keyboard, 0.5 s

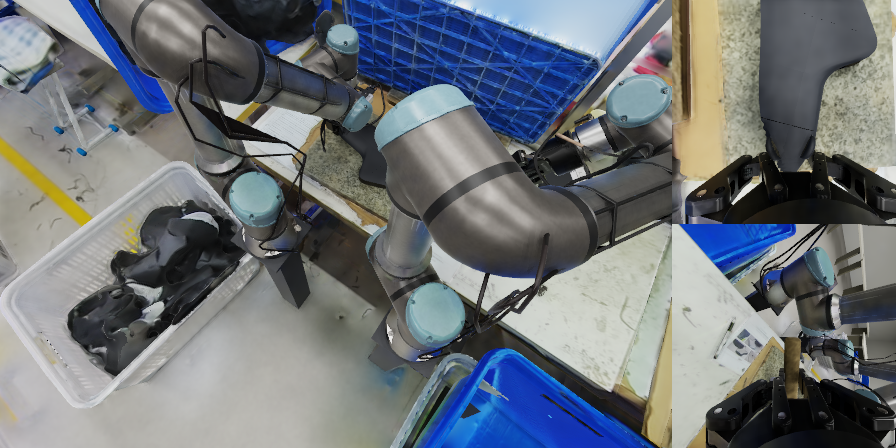R 352 710 421, -70 71 -5, -71 -71 -5, 25. L 18 910 742, 0 100 0, -59 0 -81, 55. Camera 954, 0 91 41, 100 0 0

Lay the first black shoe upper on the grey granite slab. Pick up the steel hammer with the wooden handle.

R> x25 L> a1 f4 x32
